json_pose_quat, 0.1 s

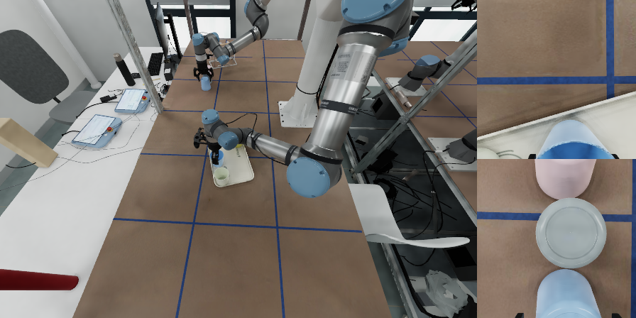R 696 -297 61, -1 0 -100, -100 1 1, 87. L 523 447 57, 0 0 -100, -1 -100 0, 76. Camera 377 1052 914, 3 -58 -82, -100 -4 -1
{"right": {"position": [0.696, -0.297, 0.061], "rotation": [0.003, 0.705, -0.710, -0.002], "gripper": 0.087}, "left": {"position": [0.523, 0.447, 0.057], "rotation": [0.000, -1.000, 0.006, 0.001], "gripper": 0.076}}

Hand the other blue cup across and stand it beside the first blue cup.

{"right": {"position": [0.694, -0.294, 0.083], "rotation": [0.001, 0.705, -0.709, -0.002], "gripper": 0.088}, "left": {"position": [0.523, 0.445, 0.079], "rotation": [-0.002, -1.000, 0.008, -0.002], "gripper": 0.036}}
